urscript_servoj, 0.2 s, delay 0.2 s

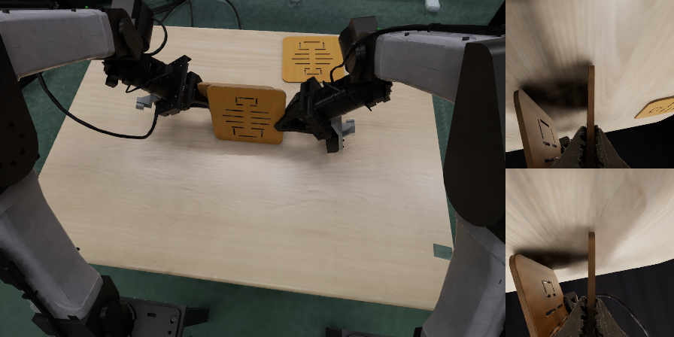R joints 14 125 86 -45 -52 112, 374 2 55, -12 78 -61, -98 0 20, 6. L joints 4 116 79 -43 39 -87, 409 148 58, 17 -63 -76, 98 1 21, 7. Camera 55 -12 547, 41 10 -91, 13 -99 -5
servoj([0.2378, 2.1766, 1.5020, -0.7885, -0.9143, 1.9491]) # right
rq_move(238) # right
servoj([0.0611, 2.0314, 1.3819, -0.7429, 0.6821, -1.5216]) # left
rq_move(237) # left

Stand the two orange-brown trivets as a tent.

servoj([0.2381, 2.1787, 1.5103, -0.8011, -0.9111, 1.9417]) # right
rq_move(224) # right
rq_move(223) # left
